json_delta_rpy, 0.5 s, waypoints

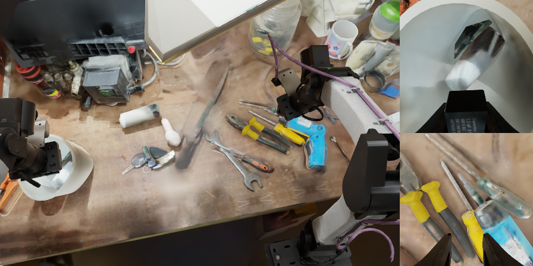R 368 -344 114, 30 11 -95, 24 -97 -3, 27. L 304 288 167, 23 7 -97, 6 -100 -6, 28. Camera -18 -19 857, 44 -9 -90, -20 -98 0

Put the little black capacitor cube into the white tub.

{"right": {"position": {"x": -6.3, "y": 82.3, "z": 12.7}, "rotation": {"roll": -1.7, "pitch": -0.9, "yaw": -2.5}, "grip": 0.35}, "left": {"position": {"x": 34.6, "y": 17.6, "z": -56.1}, "rotation": {"roll": 4.8, "pitch": -11.2, "yaw": 1.8}, "grip": 0.00}}
